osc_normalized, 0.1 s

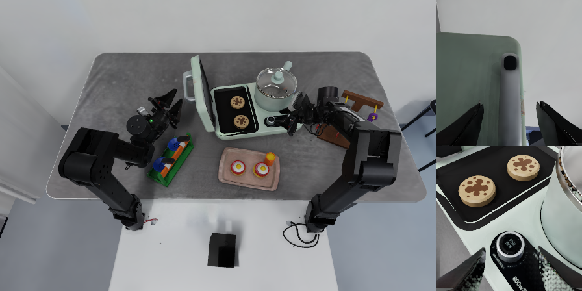R 366 -208 109, 38 69 -61, 88 -48 0, 47. L 379 165 206, 85 -50 16, -3 26 97, 48. Camera -177 5 860, 49 2 -87, 2 -100 -1

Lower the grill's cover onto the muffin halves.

[0.000, 0.000, 0.000, 0.000, 0.000, 0.000, -0.06, 0.000, 0.000, 0.000, 0.000, 0.000, 0.000, -0.05]
